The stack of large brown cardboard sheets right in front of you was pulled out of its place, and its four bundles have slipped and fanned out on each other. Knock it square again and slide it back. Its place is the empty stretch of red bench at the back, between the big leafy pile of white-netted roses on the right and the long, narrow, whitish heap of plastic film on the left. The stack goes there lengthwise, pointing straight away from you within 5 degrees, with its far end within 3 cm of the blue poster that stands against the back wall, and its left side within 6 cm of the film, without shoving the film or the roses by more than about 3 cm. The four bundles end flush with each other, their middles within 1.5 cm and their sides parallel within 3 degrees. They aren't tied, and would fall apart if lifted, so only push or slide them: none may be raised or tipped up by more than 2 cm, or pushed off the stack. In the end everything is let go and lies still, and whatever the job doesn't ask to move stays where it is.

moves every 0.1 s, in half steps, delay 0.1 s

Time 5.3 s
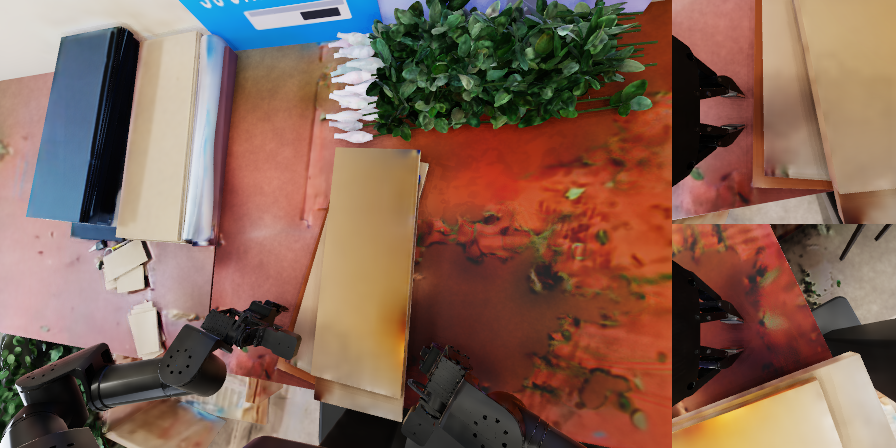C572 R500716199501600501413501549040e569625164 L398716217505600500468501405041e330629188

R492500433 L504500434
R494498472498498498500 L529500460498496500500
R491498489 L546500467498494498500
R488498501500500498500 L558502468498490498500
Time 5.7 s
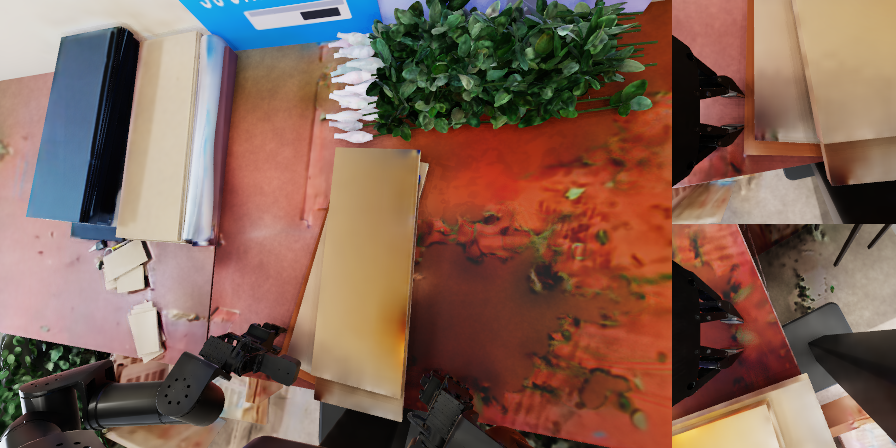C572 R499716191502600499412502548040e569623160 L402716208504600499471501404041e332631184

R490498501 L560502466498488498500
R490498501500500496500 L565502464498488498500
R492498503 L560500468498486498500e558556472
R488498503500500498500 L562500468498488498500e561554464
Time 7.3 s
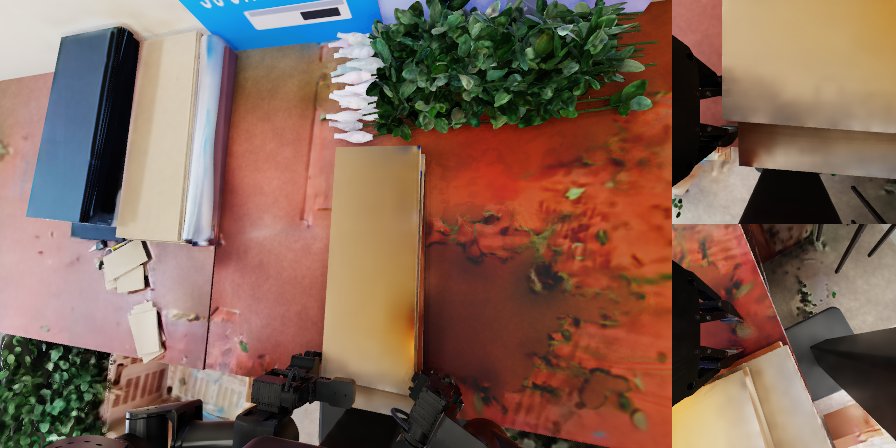C572 R496716192509600499412509548040e565629160 L428716195505600499493499400041e359653165

hold
hold
hold
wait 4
R509496513500498502467 L476500500500500500514
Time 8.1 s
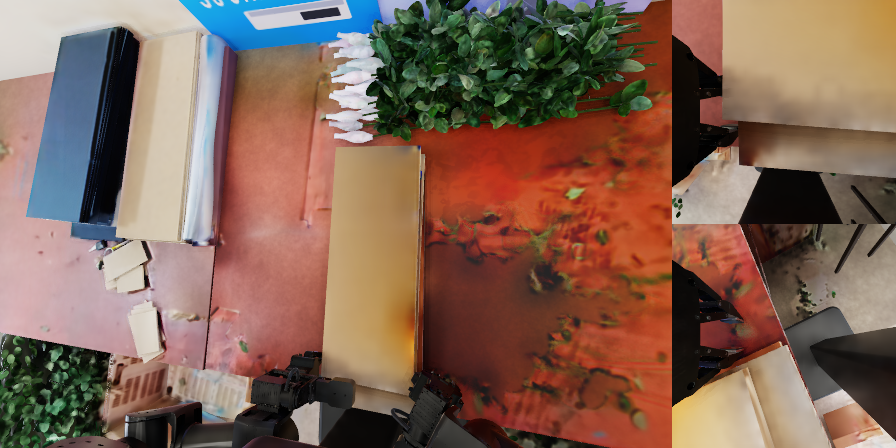C572 R496716192509600499412508548040e566628161 L428716194505600499494499400041e357651164

R518492525500496506467 L450500499500500500514
R516496567503486512478 L435502484500510500510e434454474
R507500601503480516495 L438502470500518500500e430444467
R509500641507476520500 L431502445498534502500
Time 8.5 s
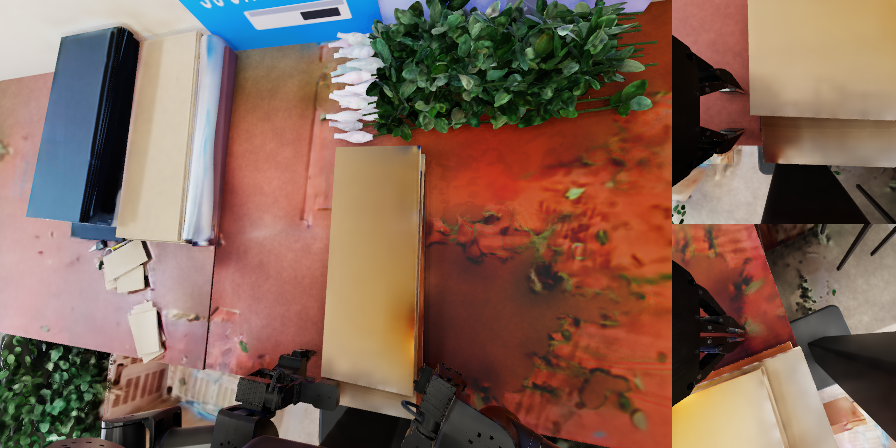C572 R497715201499600497408500539004e568626167 L417717192506600499487500401054e347644163

R503496661508470525500 L428502435500552502500
R505498669510470525500 L423502425498566502500
R499502666512472527500 L419500422498574502500
R491502642513478521500 L414500434498578502500
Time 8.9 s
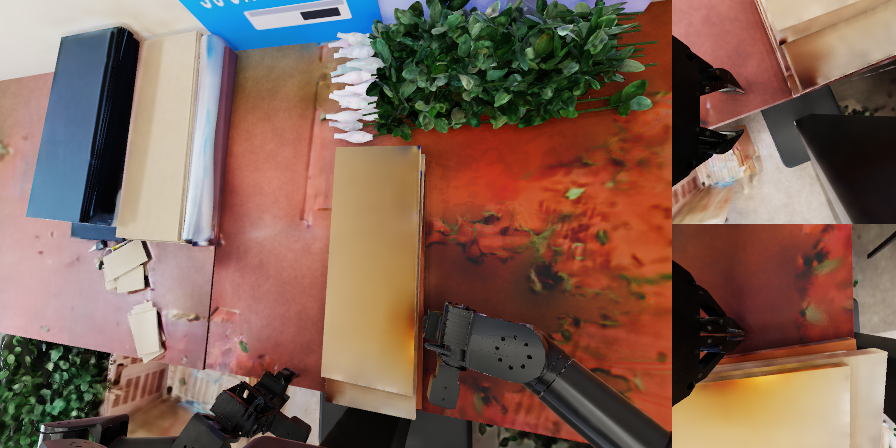C572 R496716231478598499404479516003e566628182 L402717179505600498444501417054e330626166

R482500619511482517500 L416500442498578502500
R475500575505488510500 L416500468500576502500
R479500543504494504500 L415502482500576504500
R473502516 L418502501502576504500
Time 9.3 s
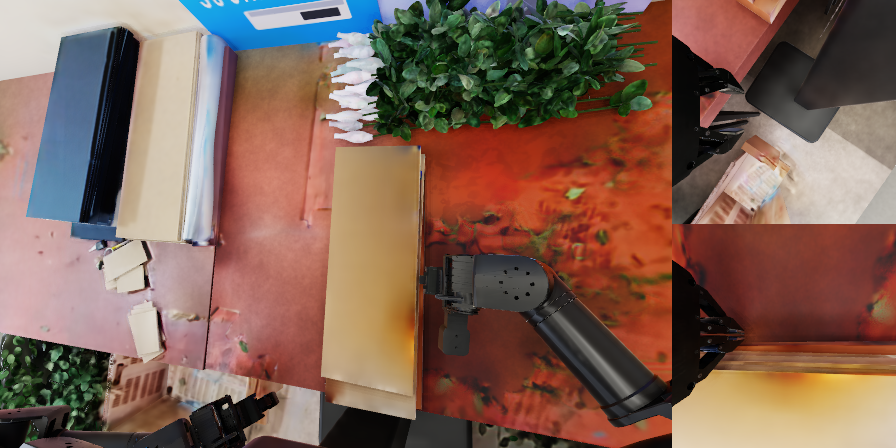C572 R492715247469595502405469506003e560633193 L387717170503600495407501462054e320608175

R468502506 L423502507502572504500
R448500503 L439502514502556502500
R434498502 L451502513502542502500
R416496500498498504505 L469502510502524502500
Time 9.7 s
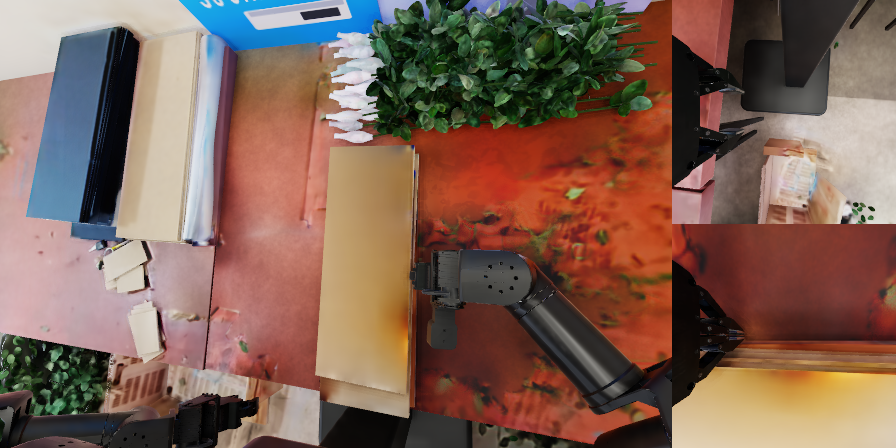C572 R485716249471596502405471506002e555637196 L375717170500600494400501505054e317598180

R408496502500498502505 L482502507502508502500
R396496503 L492502505
R391498505 L492502501
R387498505 L494500502
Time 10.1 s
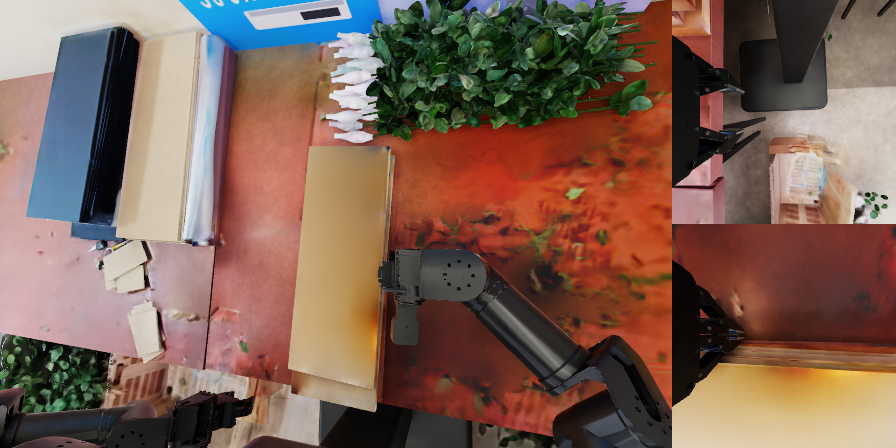C572 R465715250470595502405470506002e544643200 L373717171500600495400500509054e317597181

R389498505e418536521 L494500502
R390498503e416530521 L494500502
R388498503
R392498503
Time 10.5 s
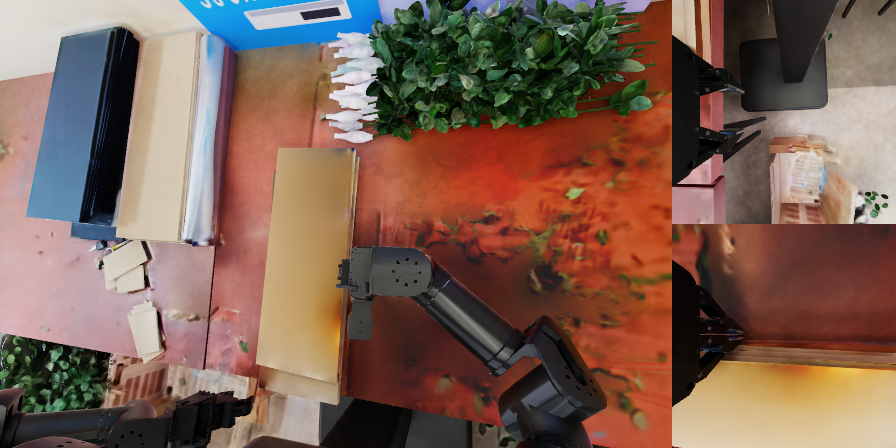C572 R444715251470595502405470506002e527649205 L373717171500600495400500509054e317597181

R392496503
R394498503
R396498503
R412498504e433484536
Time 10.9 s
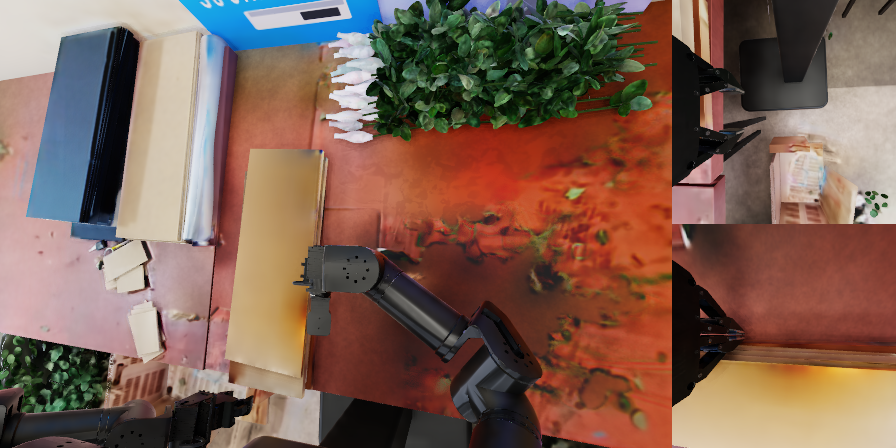C572 R423715252470595502405470506003e512650211 L372717171499600495400500509054e317596181

R428498503500498498500e445478536
R458500503499498484500
R472498500500498476500
R484498499499498480500
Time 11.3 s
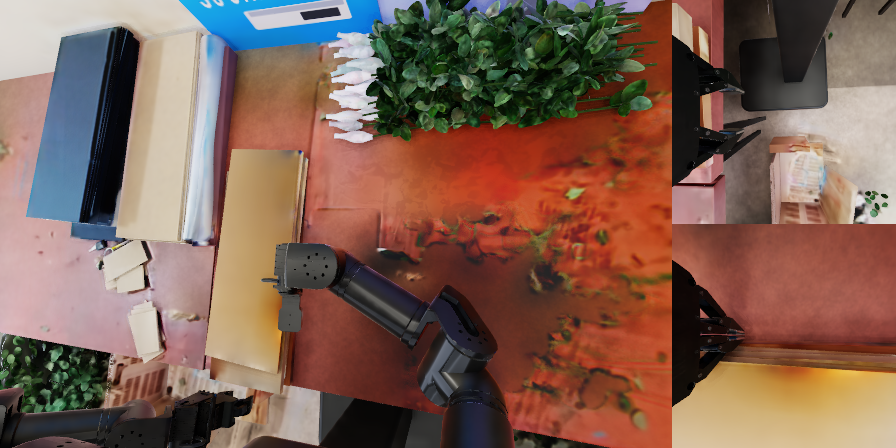C572 R413715253478598500403478508003e501645218 L372717171499600495400500509054e317596181

R500500502501496482500e491436574
R506502504503496488500
R508502507505496492500
hold
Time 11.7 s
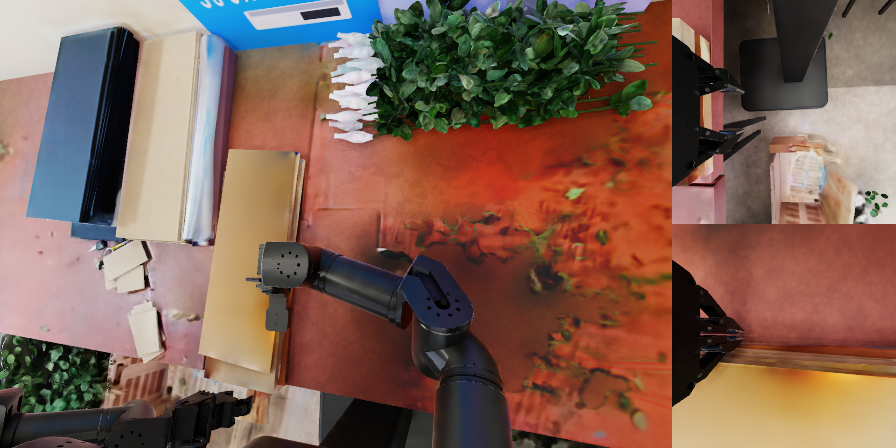C572 R413715252486599500401486507003e499638227 L372717171499600495400500509054e317596181

hold
Re498506494
Re499508492
Re499510492
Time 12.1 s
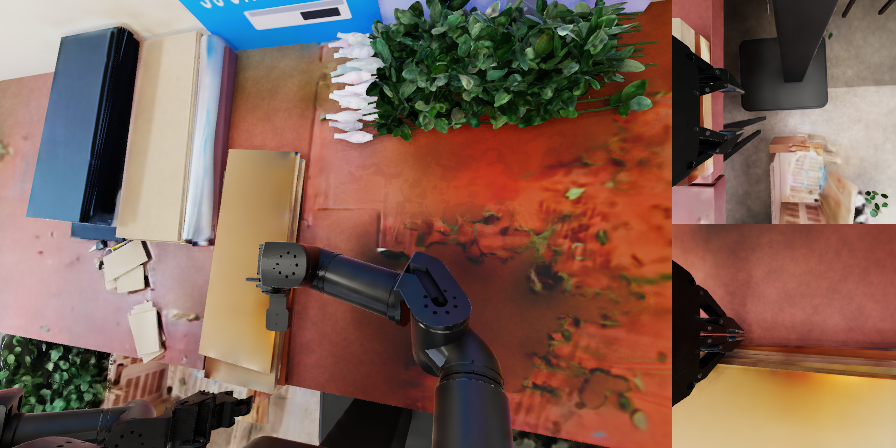C572 R413715253487599500401487507003e499637228 L372717171499600495400500509054e317596181

Re499510492
Re499510490
R505494512506500506500
R510488525509502511500
R518484561521508513500
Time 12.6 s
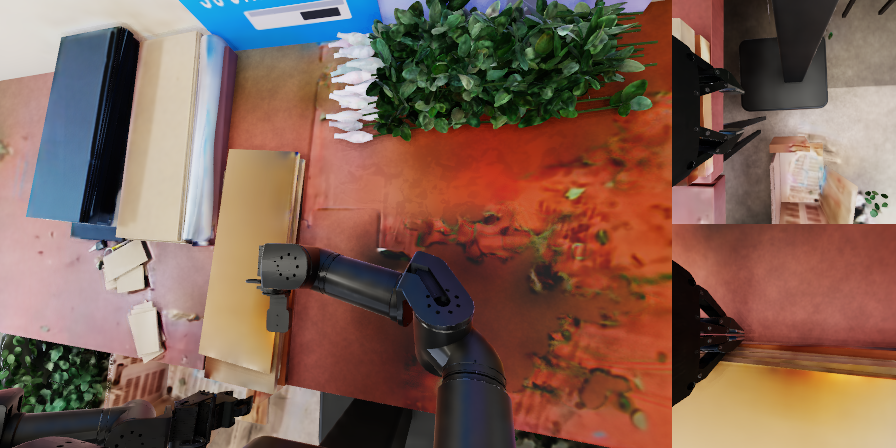C572 R413714254483598503402483506003e502637228 L372717171499600495400500509054e317596181

R512478589533512520500
R513482605537512518500
R515490613539514513500
R513494611538514505500
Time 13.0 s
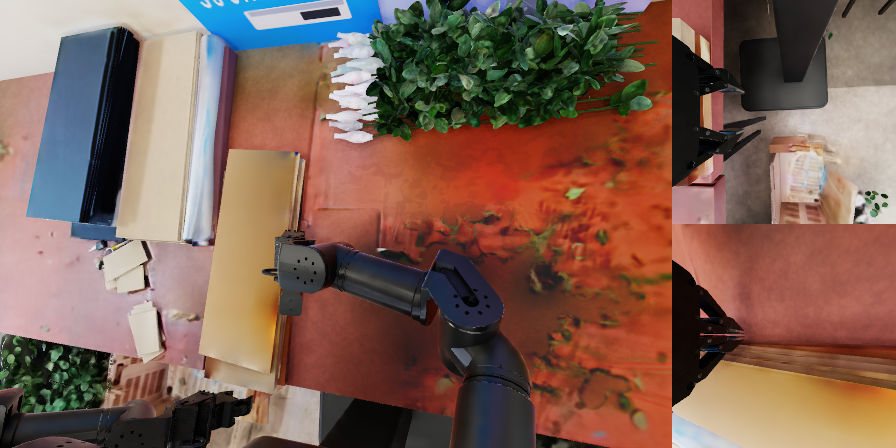C572 R415710276471590531406468507003e507636228 L372717171499600495400500509054e317596181

R515500601534514500500
R507500575526510500500
R503502550518506497500
R490502527508504499500
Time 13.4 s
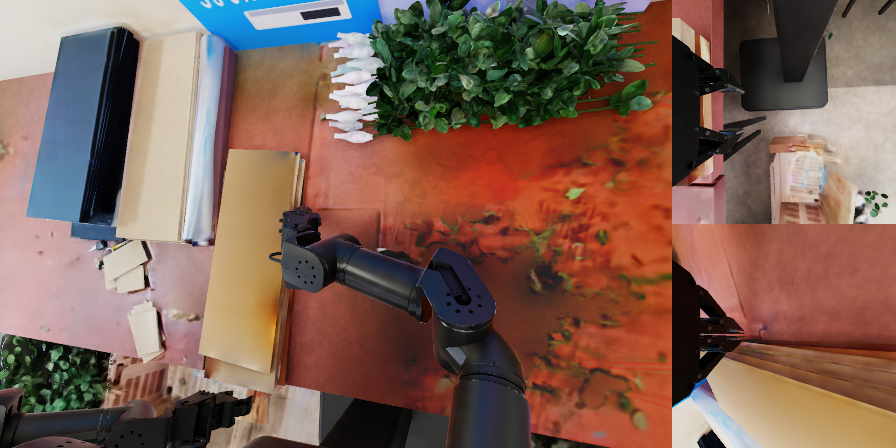C572 R416710292475582551406466507003e505636229 L372717171499600495400500509054e317596181

R481502511
R482500505
R486500501
R492500499
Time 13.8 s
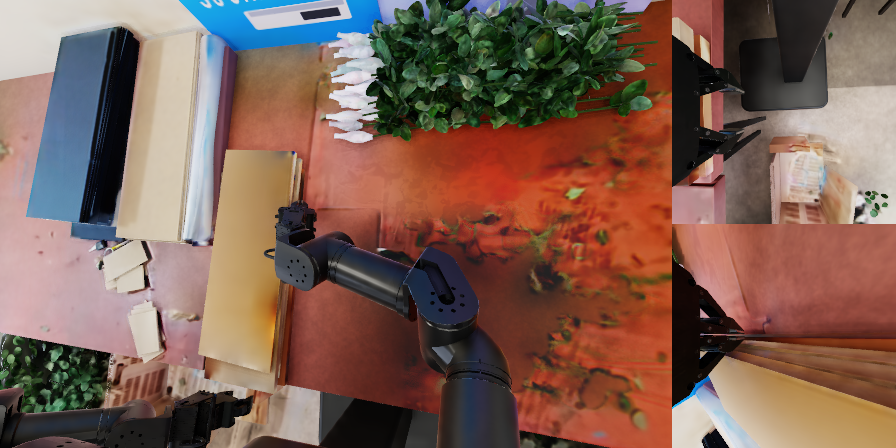C572 R413710294475582552406467508003e501636229 L372717171499600495400500509054e317596181

hold
hold
hold
R510500499 L491502507
R522500497 L481502515500496500500
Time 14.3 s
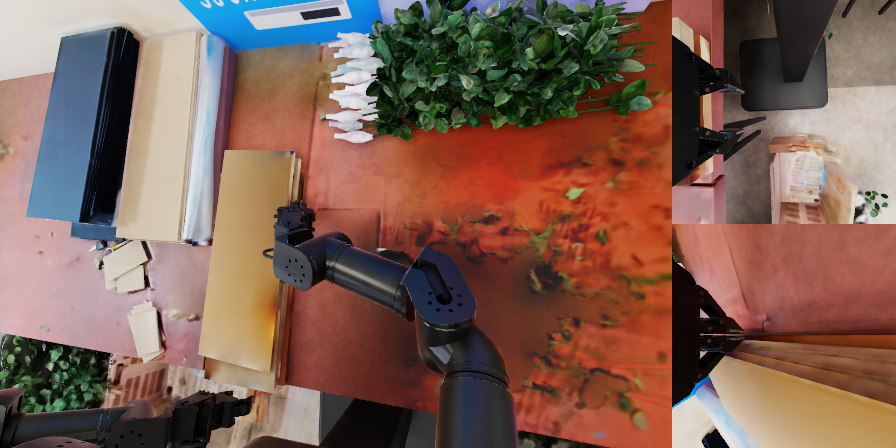C572 R413710293475582552406466508003e503636229 L372717171500600495400500509054e317596182

R553494491 L478502531500494502500
R579486487 L483500545
R596466478 L498500556504498500500
R600446469 L506500559506496498500
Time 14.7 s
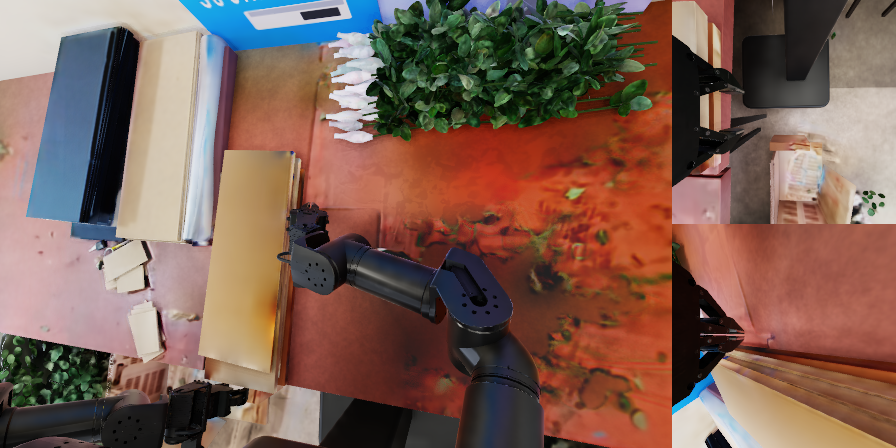C572 R427706290475582551406467508003e517635227 L369717178499600494400499506054e317594183

R599432462 L515500569518496499500
R597424458 L519500579528496498500
R583428463 L522498596518496497500
R572438471 L519496603506498500500
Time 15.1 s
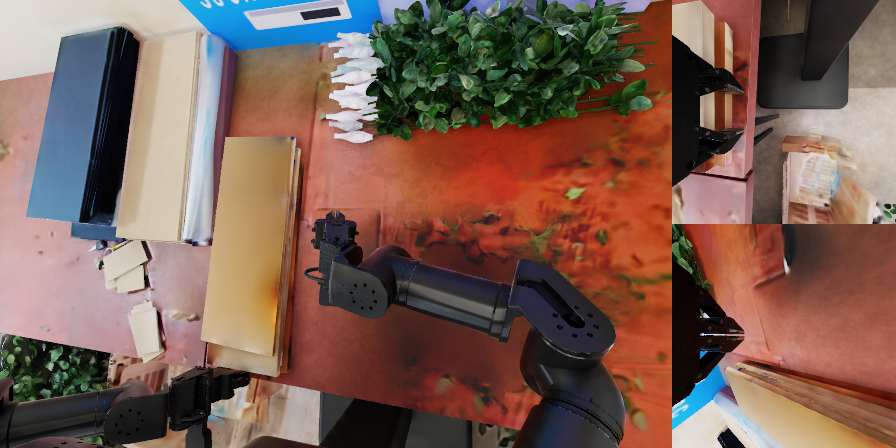C572 R445693281475582551406466508003e538631223 L371717190500600503400500503054e317596184

R553454479 L513496631508500501500
R543466487 L508496645508500499500
R524480494 L500498650508500501500
R514492499 L498498650508502501500
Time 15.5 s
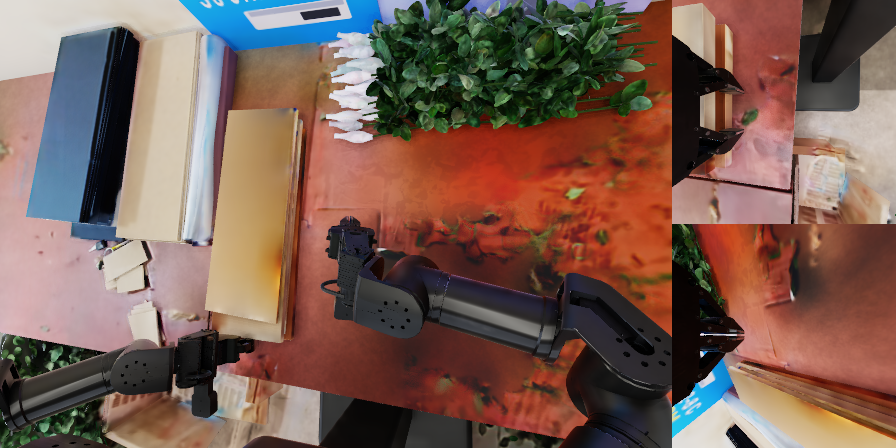C572 R453686278475582551406466508003e547627219 L373717214500600504400500503054e319603187

R508496501 L496496648506502500500
R508498503 L494496650506502500500
R506498502 L493496642508500501500
R504498502 L493496634508500503500e539560545
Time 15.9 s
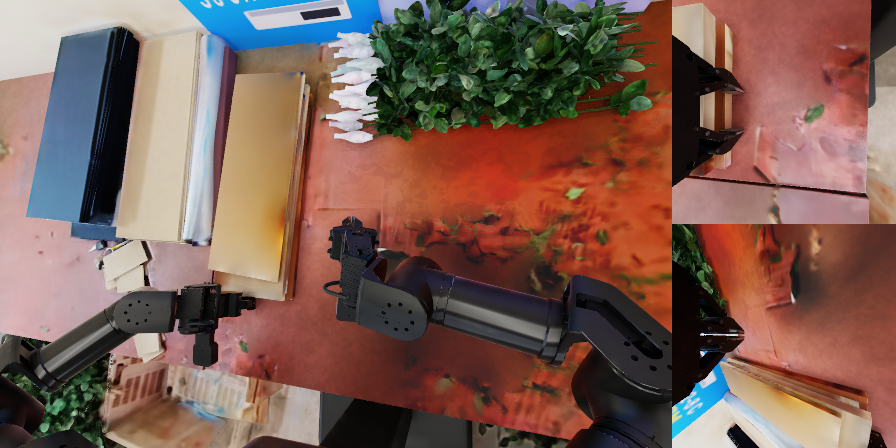C572 R454685277474582551406466508003e548626219 L373717240501600505400501506055e324615194

R504498502 L497496610e539554543
R504498502 L501496598
L499496574
L500496560
